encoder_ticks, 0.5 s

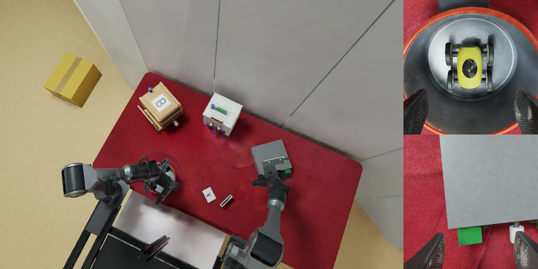R joints -2 96 -52 6 30 -47, 355 -308 96, 35 7 -94, 58 -80 16, 55. L joints -49 83 -41 0 51 49, 137 134 105, 0 0 -100, -99 17 0, 71. Camera 99 -110 1290, 24 13 -96, 42 -91 -1
2025,3137,1454,2121,2390,1518,55,1486,2994,1586,2048,2625,2603,71

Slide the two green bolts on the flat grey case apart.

1862,3197,1392,2326,2492,1194,55,1486,2994,1586,2048,2625,2603,72
